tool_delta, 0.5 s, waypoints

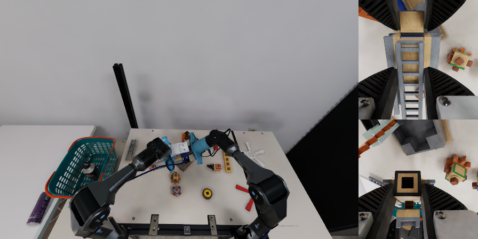R 48 701 429, -56 81 16, 26 36 -89, 31. L -20 678 401, 17 89 41, 26 36 -89, 31. Camera 853, 2 71 70, 100 -3 0

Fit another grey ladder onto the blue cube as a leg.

R500500500500500500469 L500501507500500499469
